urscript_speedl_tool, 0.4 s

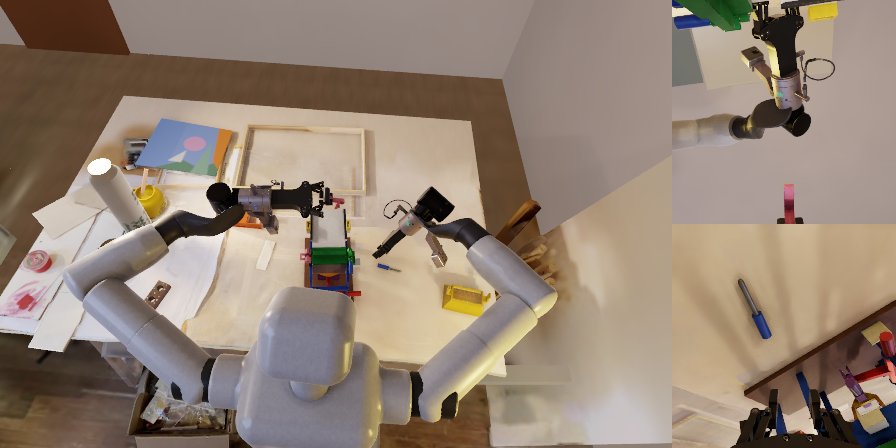R 159 1049 633, -45 89 -3, -48 -27 -83, 29. L 1 778 613, 100 -3 0, -1 -11 99, 10. Camera 1152, 2 82 57, 100 -3 0

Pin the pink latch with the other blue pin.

speedl(in_tool([0.030, -0.023, 0.034, 0.27, 0.50, -0.34]), a=5) # right
rq_move(147) # right
speedl(in_tool([0.000, 0.000, 0.000, 0.00, 0.00, 0.00]), a=5) # left
rq_move(255) # left
